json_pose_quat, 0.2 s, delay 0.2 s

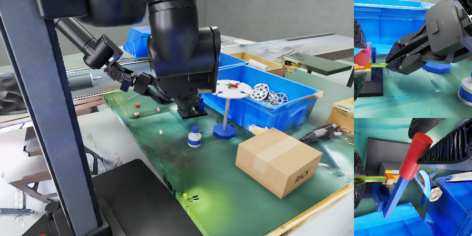R 332 47 48, 62 43 -66, 78 -25 57, 7. L 274 115 95, 69 -58 -43, -43 14 -89, 31. Camera -246 -626 523, 51 70 -50, 81 -59 0
{"right": {"position": [0.332, 0.047, 0.048], "rotation": [0.054, 0.675, 0.611, 0.409], "gripper": 0.007}, "left": {"position": [0.274, 0.115, 0.095], "rotation": [0.186, -0.421, 0.733, -0.501], "gripper": 0.031}}

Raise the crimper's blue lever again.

{"right": {"rotation": [0.054, 0.676, 0.611, 0.409], "gripper": 0.000}, "left": {"position": [0.271, 0.113, 0.087], "rotation": [0.201, -0.414, 0.721, -0.519], "gripper": 0.030}}
